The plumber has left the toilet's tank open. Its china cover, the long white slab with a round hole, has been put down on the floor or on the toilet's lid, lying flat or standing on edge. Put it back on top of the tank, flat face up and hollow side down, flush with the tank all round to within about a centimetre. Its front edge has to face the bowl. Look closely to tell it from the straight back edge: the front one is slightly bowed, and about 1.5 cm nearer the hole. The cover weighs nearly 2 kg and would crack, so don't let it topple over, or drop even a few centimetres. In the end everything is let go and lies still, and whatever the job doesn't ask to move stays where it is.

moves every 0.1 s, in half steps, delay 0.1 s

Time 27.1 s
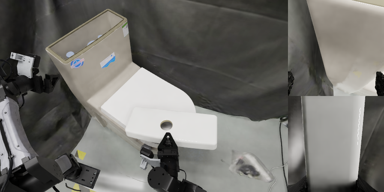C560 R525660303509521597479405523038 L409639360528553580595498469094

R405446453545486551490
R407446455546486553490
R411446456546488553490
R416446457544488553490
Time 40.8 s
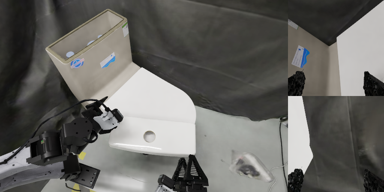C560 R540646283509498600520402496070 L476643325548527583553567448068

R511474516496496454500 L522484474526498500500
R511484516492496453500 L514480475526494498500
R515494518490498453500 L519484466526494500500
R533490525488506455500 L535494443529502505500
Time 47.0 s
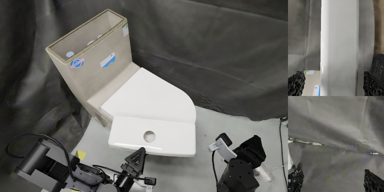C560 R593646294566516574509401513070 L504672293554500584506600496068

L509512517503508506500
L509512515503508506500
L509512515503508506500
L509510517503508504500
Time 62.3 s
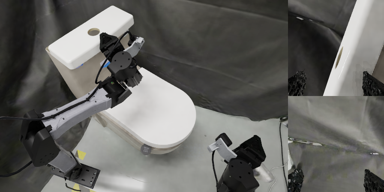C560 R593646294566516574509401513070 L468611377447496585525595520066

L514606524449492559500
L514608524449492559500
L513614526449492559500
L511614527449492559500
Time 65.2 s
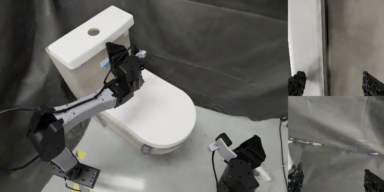C560 R593646294566516574509401513070 L467627381443501582498600498066

L475502520
L478502516
L478502516
L478502514
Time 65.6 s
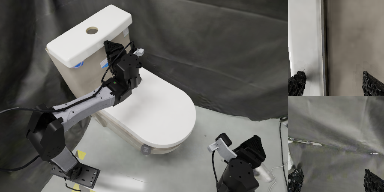C560 R593646294566516574509401513070 L465628384443501582499600498066

L476502514
L474502517
L476502514
L479502510
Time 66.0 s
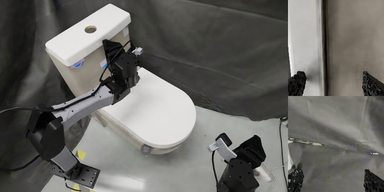C560 R593646294566516574509401513070 L464628385443501582499600498066

L485502505
L487502504
L486502502
L486502502
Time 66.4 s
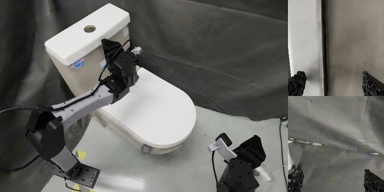C560 R593646294566516574509401513070 L463628386443501582499600498066

L488502502
L490502500
L493498497
L495496495
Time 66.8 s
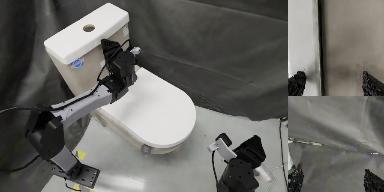C560 R593646294566516574509401513070 L462629387445501583498600498066

L495494495
L495494495
L497494496
L497494496
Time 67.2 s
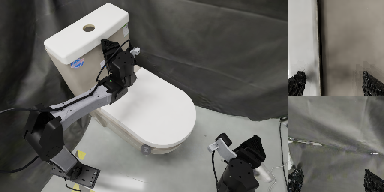C560 R593646294566516574509401513070 L462628387445501584498600498066

L497494496
L497496496
L497494496
L497496496
L498496498
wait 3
L496498503
L493498509500502500500
L493498509
L490500512
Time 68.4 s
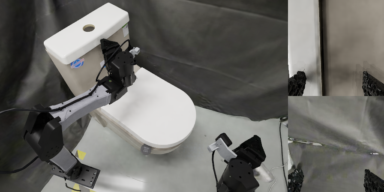C560 R593646294566516574509401513070 L462628387445501584498600498066

L489500516
L489500516
L488500514
L490500514
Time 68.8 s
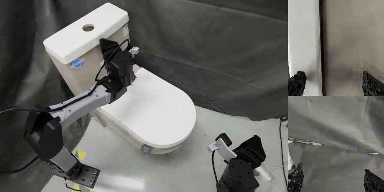C560 R593646294566516574509401513070 L461628387445501584498600498066

L490500514
L490500512
L490500512
L490500512
L490500512
L490500512
L487500518
L484500523500504500500
L482500525
L482500523
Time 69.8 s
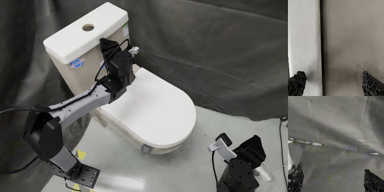C560 R593646294566516574509401513070 L461628388446501584499600498066

L485500519
L490500514
L488500514
L489500516
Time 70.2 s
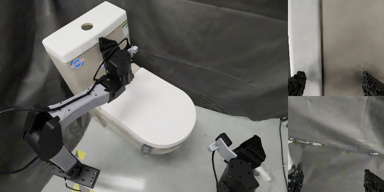C560 R593646294566516574509401513070 L460628388446501584499600498066

L489500516
L488500514
L490500514
L504500489500512500500
L519500466500522500500
L528502451500528500500
L538500463500526500500
L556506470498530502500
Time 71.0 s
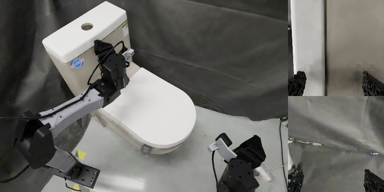C560 R593646294566516574509401513070 L457626381449500586501600500066

L563516477497532505500
L561522476495532505500
L557514478497530505500
L552510481496528503500
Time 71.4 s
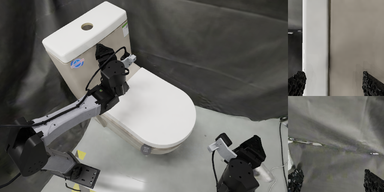C560 R593646294566516574509401513070 L461626377455500589501600500066

L550514485497526505500
L551516487497524505500
L551518487495524507500
L551516487497524505500
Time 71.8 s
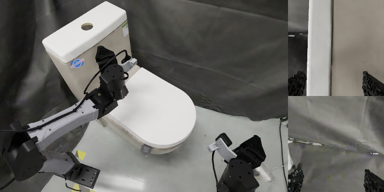C560 R593646294566516574509401513070 L462626374459500591501600500066

L547512488497522505500
L543512493497520505500
L540514497497518505500
L538516500495518507500
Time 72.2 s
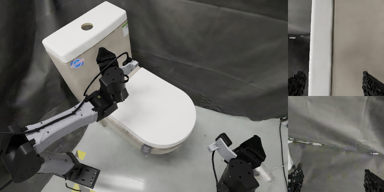C560 R593646294566516574509401513070 L463626373461500592501600501066

L539516502495518507500
L539514502497518505500
L539514502497518505500
L533514501497514505500
L523510502497510505500
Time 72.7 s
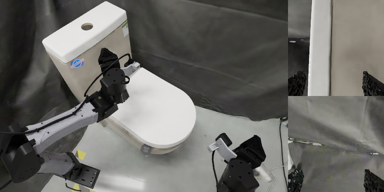C560 R593646294566516574509401513070 L467627373466500594500600500066

L512508502499504504500
L507506503
L502506502
hold
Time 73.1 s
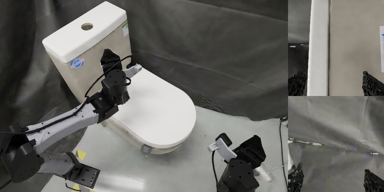C560 R593646294566516574509401513070 L468627373469501595499600499066

hold
hold
hold
hold
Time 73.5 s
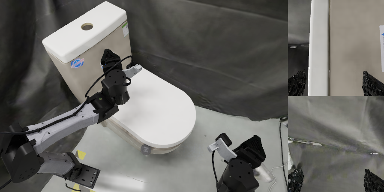C560 R593646294566516574509401513070 L468627373469500595499600499066

hold
hold
hold
hold
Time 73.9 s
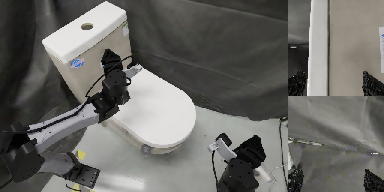C560 R593646294566516574509401513070 L468628373469500595499600499066

hold
hold
hold
hold
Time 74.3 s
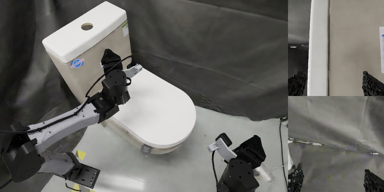C560 R593646294566516574509401513070 L468628373469500595499600499066

hold
hold
hold
hold
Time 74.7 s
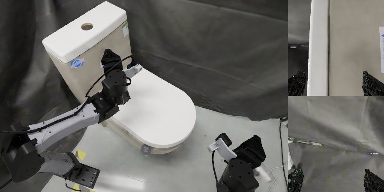C560 R593646294565516574509401513070 L468628373469500595499600499066

hold
hold
hold
hold
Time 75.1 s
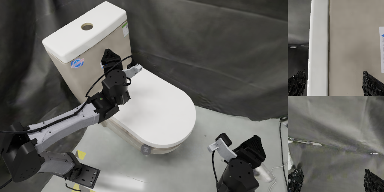C560 R593646294566516574509401513070 L468628373469500595499600499066

done
